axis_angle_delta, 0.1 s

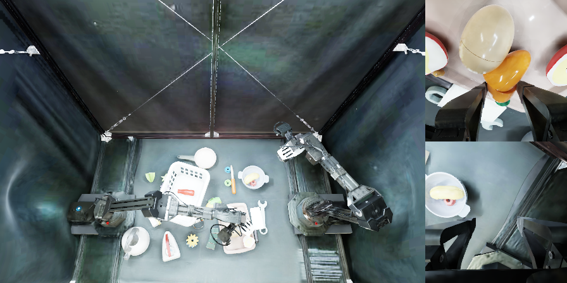R 230 -336 202, 13 7 -99, 51 -86 1, 54. L -32 -140 25, 8 -18 -98, 70 71 -8, 32. Camera -227 25 1247, 45 -2 -89, 0 -100 2

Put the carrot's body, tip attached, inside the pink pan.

right position: 0.0 0.0 0.0; rotation: -0.58 0.67 -0.45 0.1; gripper: 5.4
left position: 0.0 0.4 1.4; rotation: -0.02 -0.01 1.00 1.8; gripper: 0.0
